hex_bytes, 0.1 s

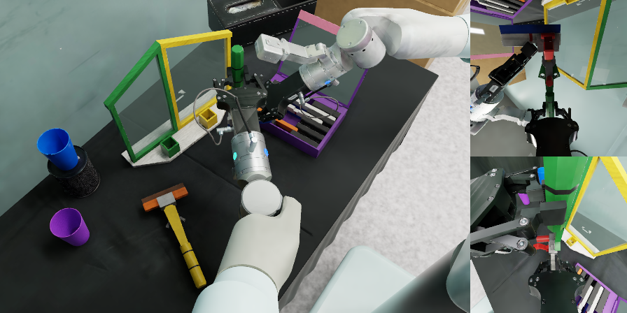R 40 684 525, -74 66 -10, -12 1 99, 19. L 5 552 510, -13 -9 99, -99 0 -13, 22. Camera 840, 0 86 52, 100 0 0

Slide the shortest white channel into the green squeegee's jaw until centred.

7C77FD7C4800800800BC6800800800800800800FFF
